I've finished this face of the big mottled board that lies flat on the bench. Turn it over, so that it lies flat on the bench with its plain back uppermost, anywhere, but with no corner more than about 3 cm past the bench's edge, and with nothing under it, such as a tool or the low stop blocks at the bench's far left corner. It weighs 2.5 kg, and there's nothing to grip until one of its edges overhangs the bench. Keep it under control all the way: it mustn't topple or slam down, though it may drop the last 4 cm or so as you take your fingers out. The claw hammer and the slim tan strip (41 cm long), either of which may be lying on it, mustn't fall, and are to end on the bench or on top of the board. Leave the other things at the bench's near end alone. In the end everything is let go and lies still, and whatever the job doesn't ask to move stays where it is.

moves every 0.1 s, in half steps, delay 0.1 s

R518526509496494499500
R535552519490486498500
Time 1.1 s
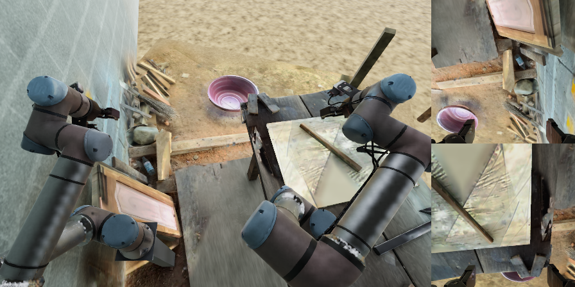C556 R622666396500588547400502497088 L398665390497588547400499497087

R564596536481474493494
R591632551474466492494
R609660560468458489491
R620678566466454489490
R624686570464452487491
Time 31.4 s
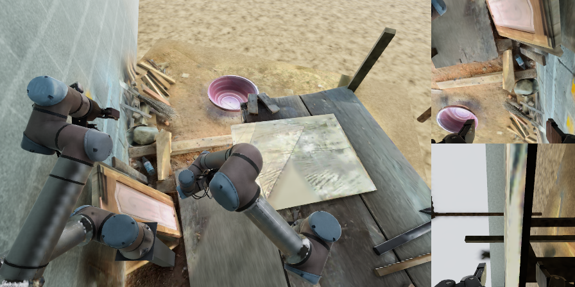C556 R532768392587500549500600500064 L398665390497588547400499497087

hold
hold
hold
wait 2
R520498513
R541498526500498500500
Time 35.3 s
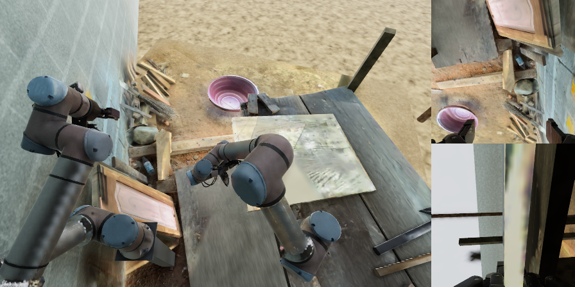C556 R544746400586513549486599498019 L398665390497588547400499497087

R457368495497500523490
R449368496498500525490
R447366496498500525490
R443354495498498527490
R441344495496498529490
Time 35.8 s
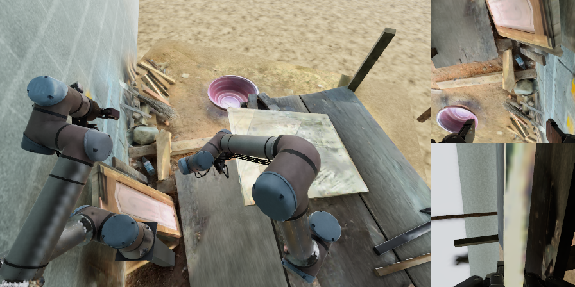C556 R538728400584524548475597496019 L398665390497588547400499497087

R441338495496498529490
R441338495497498531490
R441338495497500531490
R441340495497500531490
R443342497497500531490
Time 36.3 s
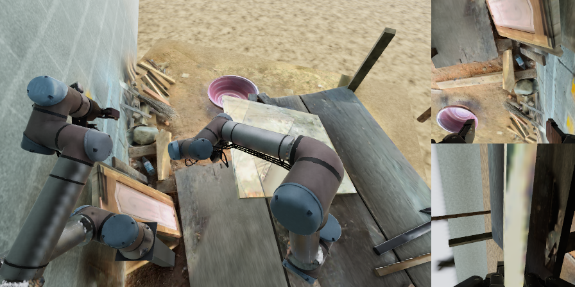C556 R529705399580537548461592494019 L398665390497588547400499497087

R447344496497500531490
R451348496497500531490
R455352497497498531490
R457354497497498531490
R461358496498498529490
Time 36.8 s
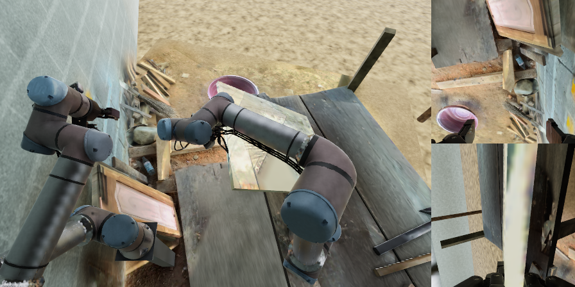C556 R521680399572551546446584492019 L398665390497588547400499497087

R461360496498500529490
R467364495498500529490
R469368497498500529490
R475374496497500531490
R477376497497500531490
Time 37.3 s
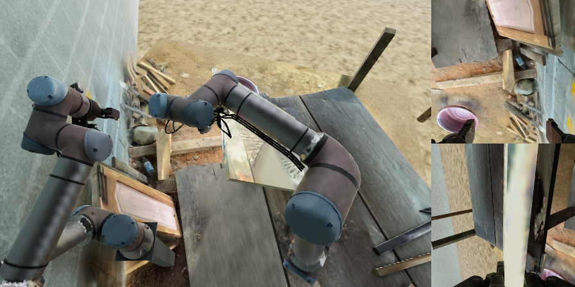C556 R515661398564562545434575491019 L398665390497588547400499497087

R481382497497500531490
R483384497498500529490
R485390496498500529490
R488394498498500529490
R490402500498500527490
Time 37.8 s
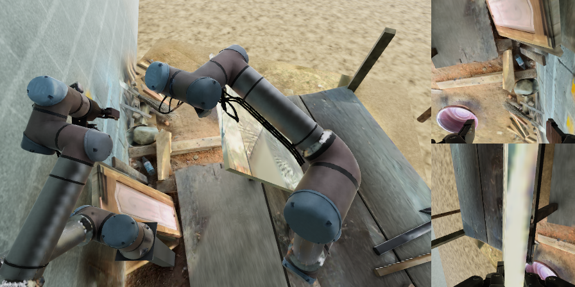C556 R513646398555571544425565490019 L398665390497588547400499497087

R492406499496500527490
R496410499496500527490
R500414500496500527490
R502422500498500527490
R506430501498498525490
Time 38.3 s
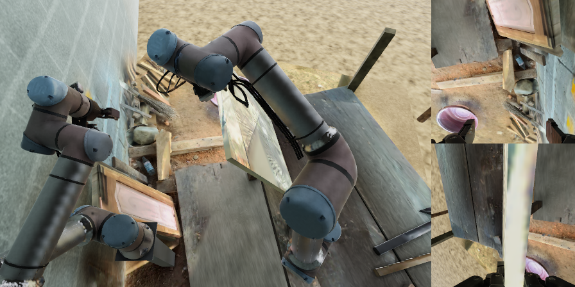C556 R511632397545579542416554488019 L398665390497588547400499497087

R506444501499498520490
R506456501500500516490
R506466501502500512514
R508474501501500508507
R506480501501500504507
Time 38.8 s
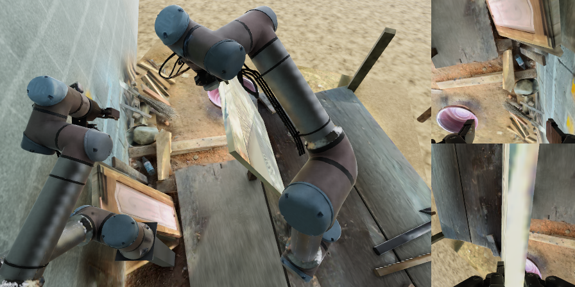C556 R512625398537583541412545488019 L398665390497588547400499497087

R506484499501500504507
R504488499502500502506
R504492499
R502494500
R502494500
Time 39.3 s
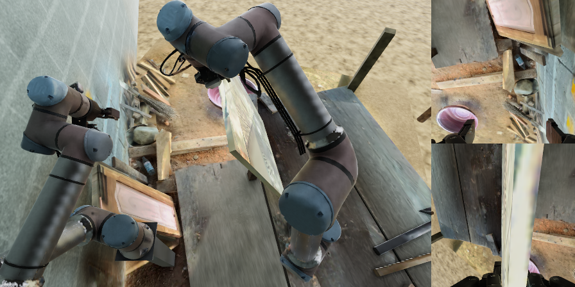C556 R513624398536583542411544488026 L398665390497588547400499497087

R500500500
hold
hold
hold
hold
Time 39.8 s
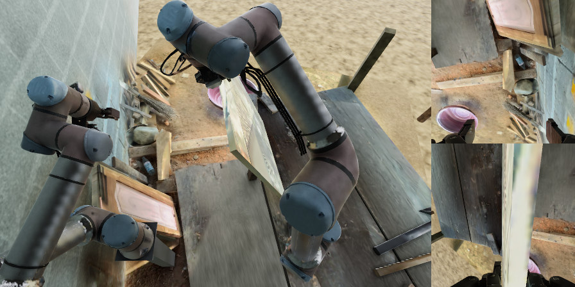C556 R513623398536583542411544488026 L398665390497588547400499497087

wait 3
R521492505498500502500
R544482509497500507500
R585464515496500515500
R620452520495500521500
R653444523494500527500
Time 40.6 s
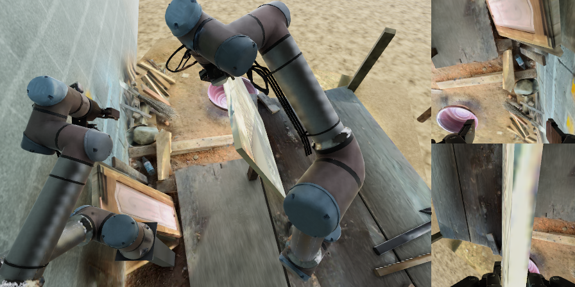C556 R518621398533584542410542488026 L398665390497588547400499497087

R674442523495500531500
R688446525495500535500
R694450526495500535500
R690458525495500535500
R684466524495500533500
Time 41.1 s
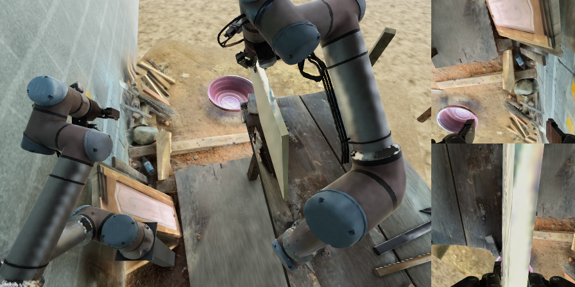C556 R544613402519590539404526487026 L398665390497588547400499497087

R653476521496498529500
R624484517497498523500
R583490511498498514500
R550496506499500508500
R525498504
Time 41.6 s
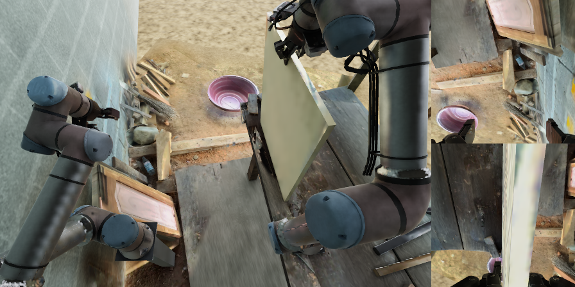C556 R567609405506592538402512486026 L398665390497588547400499497087

R512500502
R505502503
hold
hold
hold
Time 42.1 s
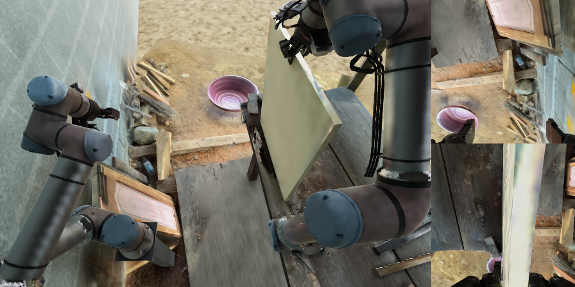C556 R568609405506592538402511487026 L398665390497588547400499497087

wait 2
R510500502501500506500
R523500503500500510500
R560496507499502518500
R592492508500502524500
R640494515499502531500
R677496519497502535500
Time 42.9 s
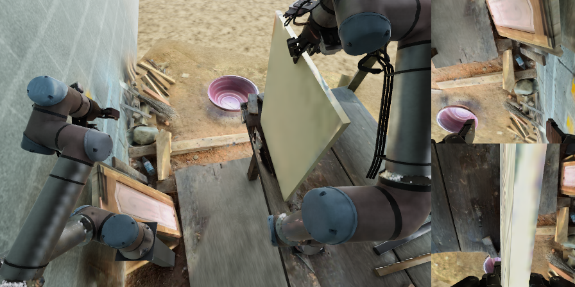C556 R576609407498593537401503487026 L398665390497588547400499497087

R704500521498500537500
R720504522498500539500
R726512523498500539500
R731518525500502540500
R731530525502502540500
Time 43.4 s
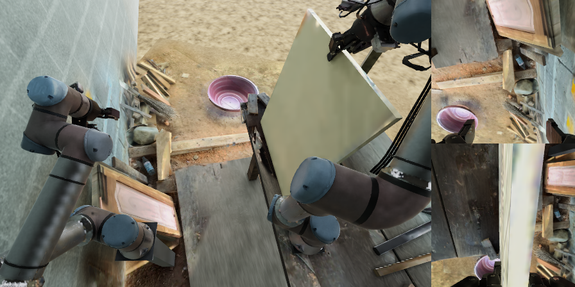C556 R605610410482592534402485487026 L398665390497588547400499497087

R731538525504502540500
R729550525504504540500
R726560523506504538500
R722572524506504538500
R720580522506504538500
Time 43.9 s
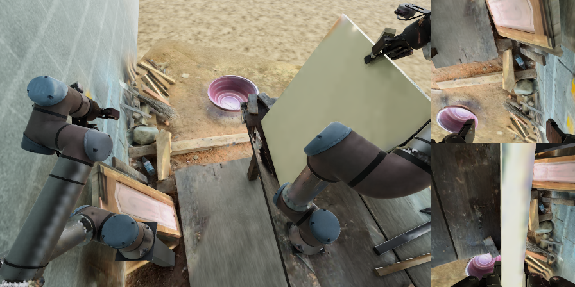C556 R639617415464586535407465488026 L398665390497588547400499497087

R716592523504504536474
R712600522502504536474
R705612518501504534474
R701620515501504534490
R696630508501506532481
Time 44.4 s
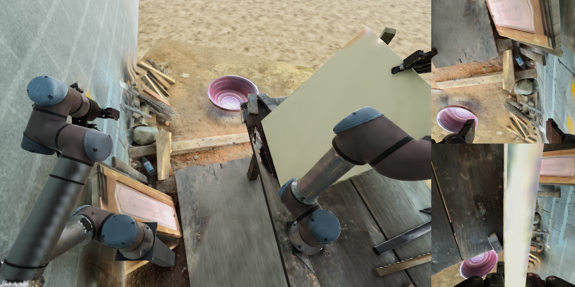C556 R675633419447576538416447490019 L398665390497588547400499497087

R691638503501506530481
R684646496500508526481
R677654493500508524490
R670662490499508522490
R665670490501508520490
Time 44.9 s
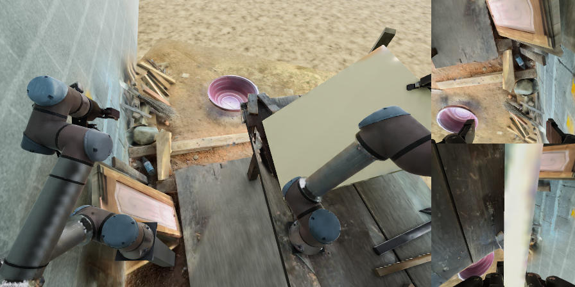C556 R703655419438567540425435493021 L398665390497588547400499497087

R656678490501508520490
R648684489501506518478
R638692491500506516477
R630698492500504514476
R618706494500502514475
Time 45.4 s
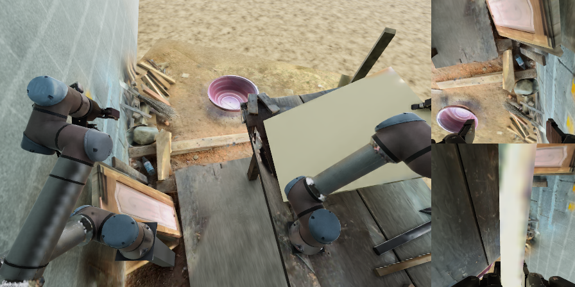C556 R726683418433561542431427495026 L398665390497588547400499497087

R611710495500502512474
R599716497500502512473
R589720500500500510472
R577722502500500510471
R567722502499500508470
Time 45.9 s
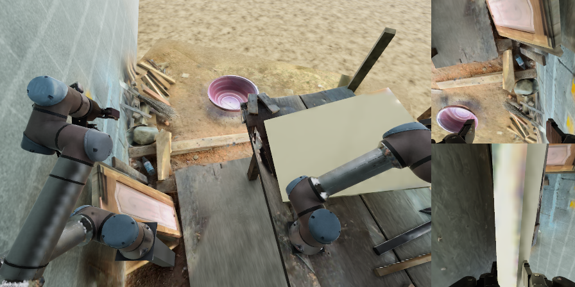C556 R741712417430557543436423496032 L398665390497588547400499497087

R555708502499500508468
R545692501499500506467
R535674503501500504466
R527660502501500504464
R519636503500500502463
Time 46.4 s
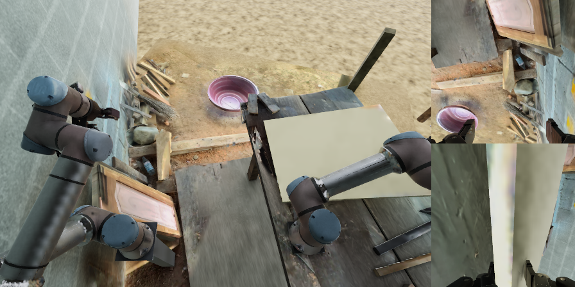C556 R749746417427554543440420496038 L398665390497588547400499497087

R512614502500500502463
R509592503500500502462
R506576501
R504552501
R502532502
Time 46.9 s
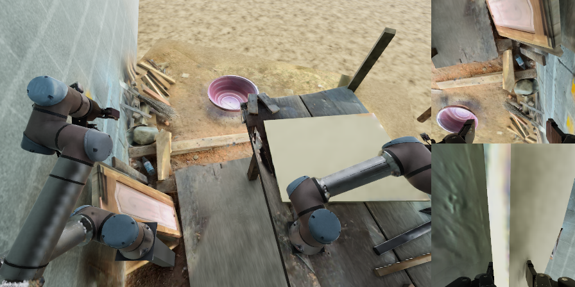C556 R751761418427553543441420497040 L398665390497588547400499497087

R502516502
R500506502
hold
hold
hold
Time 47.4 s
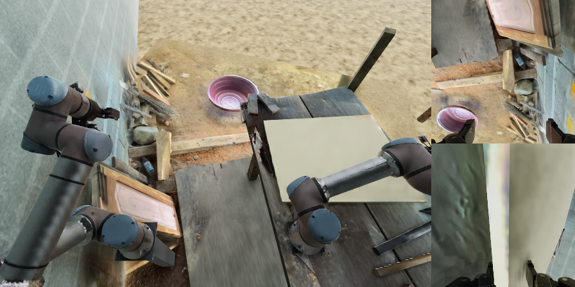C556 R751763418426552543441420497041 L398665390497588547400499497087

R502498502500498498514
R506498501
R516500501501500492500
R527500502502500486500
R535502503501500480500
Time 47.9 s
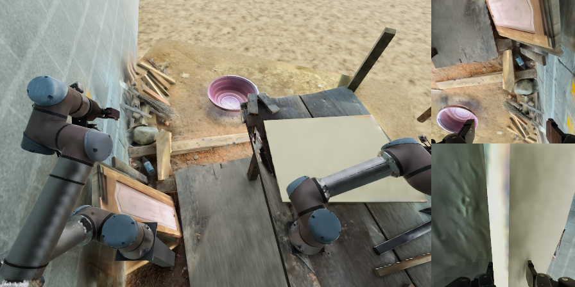C556 R752764418427553543440420496048 L398665390497588547400499497087

R500500500500500500500
R500500500
R494504501
R492504501
R492508501
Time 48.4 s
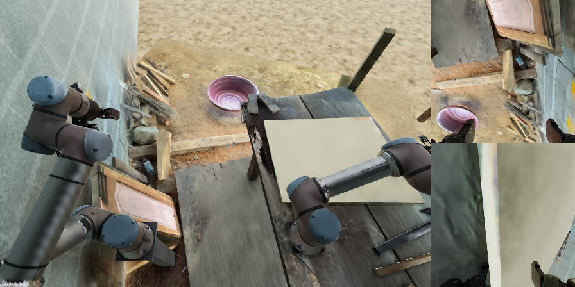C556 R754765418428555543437422496054 L398665390497588547400499497087

R496510501
R496508501
R496508501
R496508501
R496508499
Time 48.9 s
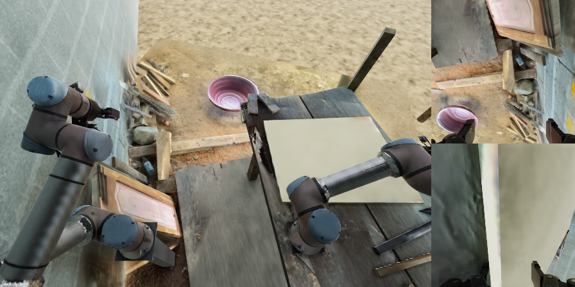C556 R753765418428554543438422496054 L398665390497588547400499497087

R496508499
R496508499
R502506500499500496489
R510504498498500490489
R518504497500502486489
R524502496499502482490
R530476497502502471500
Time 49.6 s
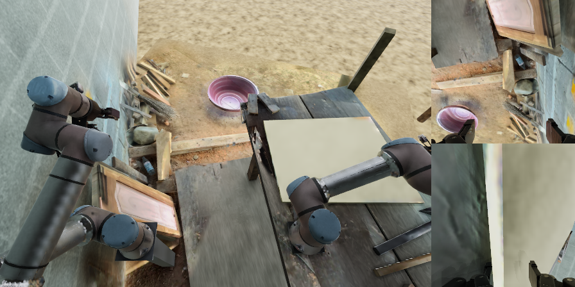C556 R755766418430557543435424496042 L398665390497588547400499497087

R536450498502502459500
R526410498503502455506
R518378497502500451506
R502358498501500455520
R488342498502500459520
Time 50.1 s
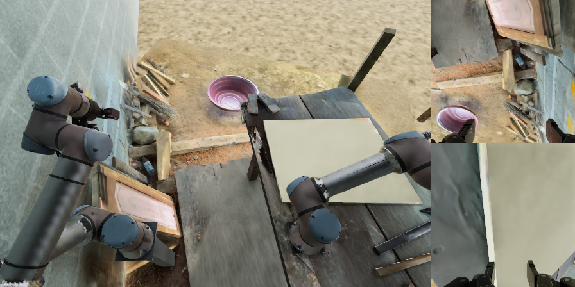C556 R759755418444570544420440495046 L398665390497588547400499497087

R484356499501500467524
R482374499500500474521
R486412498500500484513
R490444498500500490507
R492468499
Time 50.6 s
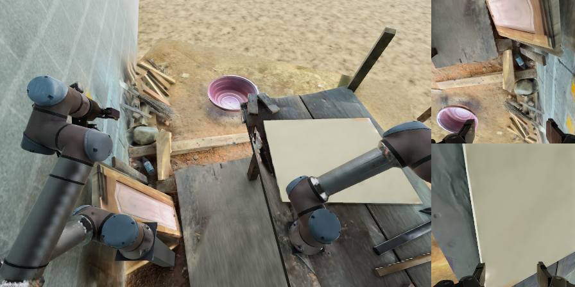C556 R757737418455577544413452494069 L398665390497588547400499497087

R494484499
R500500500
R500500500
hold
hold
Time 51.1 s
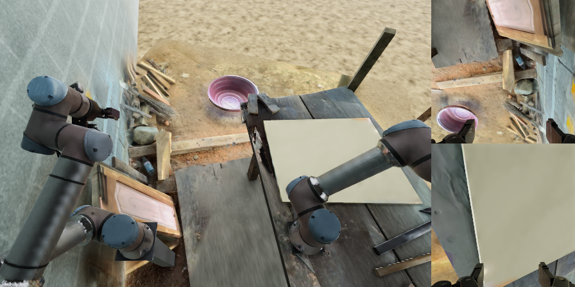C556 R757735418456578545412453494070 L398665390497588547400499497087

hold
hold
hold
hold
hold
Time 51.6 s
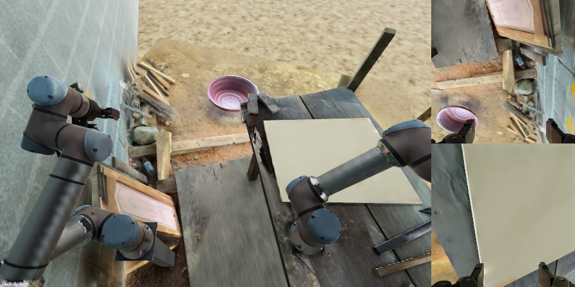C556 R757735418456578545412453494070 L398665390497588547400499497087

hold
hold
hold
hold
hold
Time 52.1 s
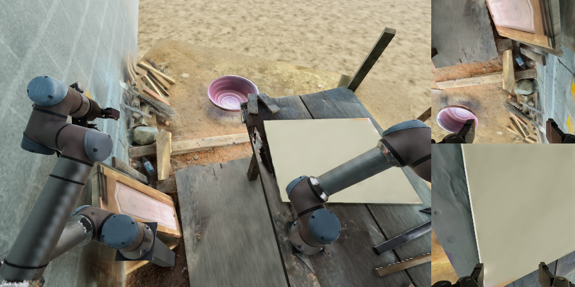C556 R757735418456578545412453495070 L398665390497588547400499497087

done
